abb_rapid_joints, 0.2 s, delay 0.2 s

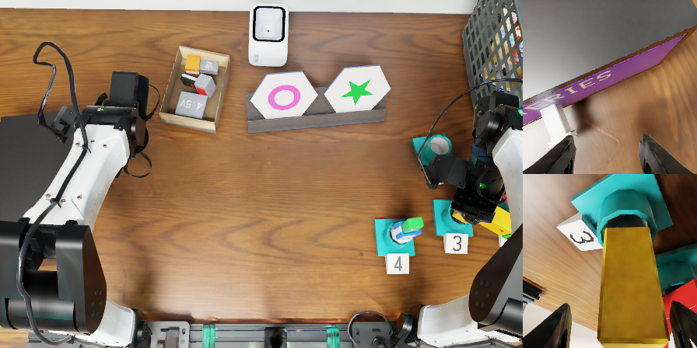R joints -17 97 71 -72 20 -73, 236 -380 121, -22 -29 -93, 85 -53 -3, 58. L joints -3 97 67 -48 -32 -70, 341 325 120, 19 53 -82, 94 -34 0, 39. Camera 26 34 900, 33 -2 -94, 0 -100 2
T_ROB_R: MoveAbsJ [-17.1,96.7,70.6,-72.0,19.8,-72.7], vmax, fine, tool0;
T_ROB_R: g_MoveTo 57.7;
T_ROB_L: MoveAbsJ [-2.7,97.0,66.6,-48.2,-32.2,-70.2], vmax, fine, tool0;
T_ROB_L: g_MoveTo 38.9;

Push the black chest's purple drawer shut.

T_ROB_R: MoveAbsJ [-15.0,96.3,86.7,-86.9,19.0,-70.4], vmax, fine, tool0;
T_ROB_R: g_MoveTo 58.6;
T_ROB_L: g_MoveTo 39.6;
